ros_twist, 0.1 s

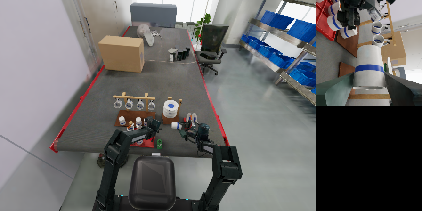R 452 -133 189, 65 72 -24, 35 0 94, 50. L 480 77 87, 67 13 -73, -19 98 0, 46. Camera -72 11 930, 69 1 -72, 6 -100 3

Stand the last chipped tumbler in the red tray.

right_twist: {linear: {x: 0.000, y: 0.000, z: 0.000}, angular: {x: 0.00, y: 0.00, z: 0.00}}
right_gripper: {position: 0.034}
left_twist: {linear: {x: -0.001, y: 0.004, z: -0.060}, angular: {x: 0.00, y: 0.00, z: 0.00}}
left_gripper: {position: 0.030}
